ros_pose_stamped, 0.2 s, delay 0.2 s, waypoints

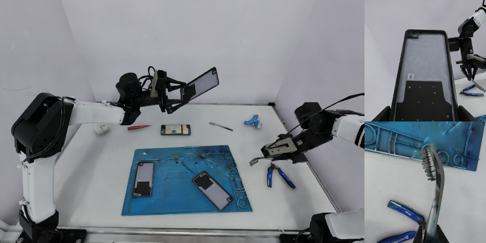R 250 -329 130, 20 39 -90, 92 24 31, 14. L 383 4 316, 6 -99 15, -93 -11 -36, 74. Camera -168 5 656, 76 1 -65, 2 -100 1
right_pose: {position: {x: 0.2504, y: -0.3290, z: 0.1297}, orientation: {x: -0.575, y: -0.787, z: -0.220, w: 0.034}}
right_gripper: {position: 0.0139}
left_pose: {position: {x: 0.3829, y: 0.0040, z: 0.3162}, orientation: {x: 0.386, y: -0.528, z: 0.636, w: 0.410}}
left_gripper: {position: 0.0737}

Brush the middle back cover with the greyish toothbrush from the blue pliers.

right_pose: {position: {x: 0.2801, y: -0.2922, z: 0.1773}, orientation: {x: -0.522, y: -0.812, z: -0.255, w: -0.048}}
right_gripper: {position: 0.0000}
left_pose: {position: {x: 0.3548, y: -0.0144, z: 0.2369}, orientation: {x: 0.491, y: -0.558, z: 0.529, w: 0.408}}
left_gripper: {position: 0.0635}
